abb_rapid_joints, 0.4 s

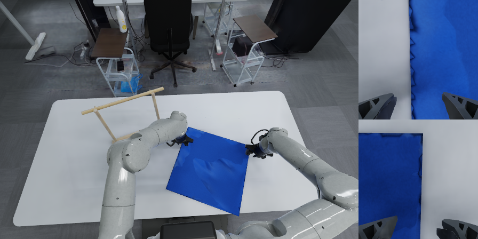R joints -154 22 118 -86 150 44 -27, 377 -414 35, 4 11 -99, -38 -92 -12, 38. L joints 168 95 -124 -59 -167 48 17, 469 -21 37, -5 -12 -99, -37 -92 13, 39. Camera 102 16 1033, 47 -3 -88, -6 -100 0
T_ROB_R: MoveAbsJ [-154.1,22.4,117.9,-86.0,149.9,43.8,-26.7], vmax, fine, tool0;
T_ROB_R: g_MoveTo 38.2;
T_ROB_L: MoveAbsJ [167.7,94.8,-123.9,-59.2,-166.8,47.9,17.0], vmax, fine, tool0;
T_ROB_L: g_MoveTo 38.9;

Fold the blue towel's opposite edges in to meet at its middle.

T_ROB_R: MoveAbsJ [-155.8,23.5,118.2,-85.1,149.7,43.0,-25.4], vmax, fine, tool0;
T_ROB_R: g_MoveTo 38.0;
T_ROB_L: MoveAbsJ [168.7,94.9,-123.6,-58.3,-165.9,47.8,16.4], vmax, fine, tool0;
T_ROB_L: g_MoveTo 38.0;
